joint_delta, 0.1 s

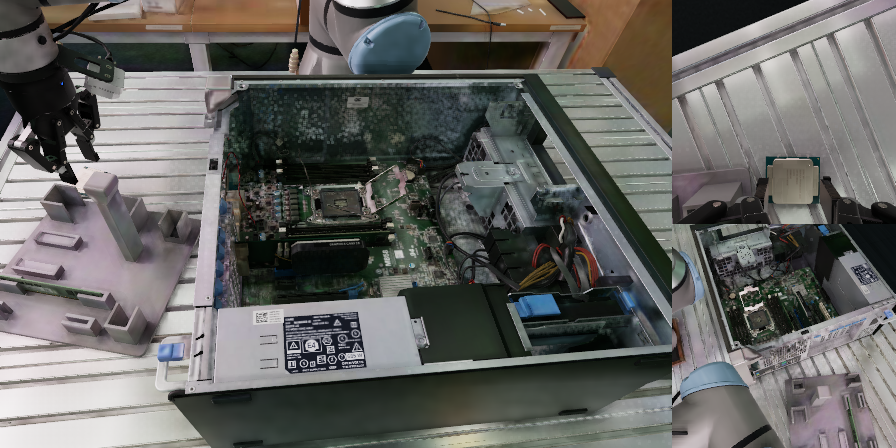R joints 12 -76 126 -140 -91 -144, 225 -415 35, 0 0 -100, -92 40 0, 46. Camera 749 -133 505, -63 13 -77, 13 99 7

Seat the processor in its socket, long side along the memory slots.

R502502501497500501499
